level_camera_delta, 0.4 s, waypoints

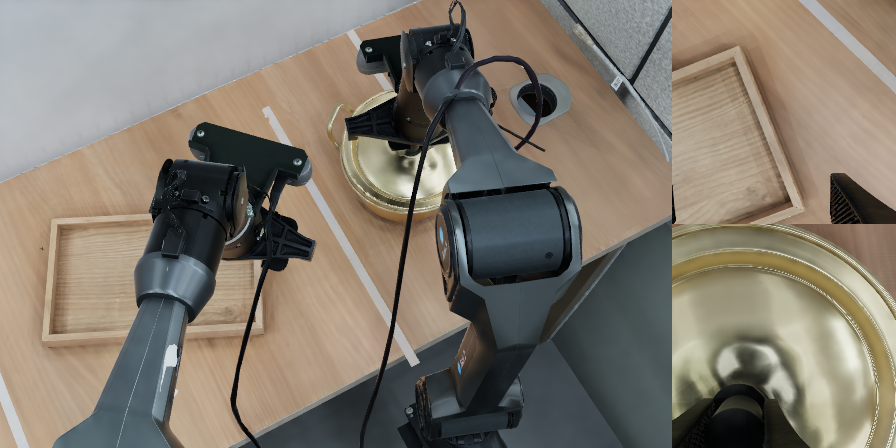R 92 884 514, -2 99 16, 99 0 16, 22. L -97 819 358, 5 97 25, 96 3 -29, 68. Camera 979, 0 91 42, 100 0 0

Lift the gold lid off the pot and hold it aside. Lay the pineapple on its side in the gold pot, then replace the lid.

R498501497498499501523 L499498502502500500500
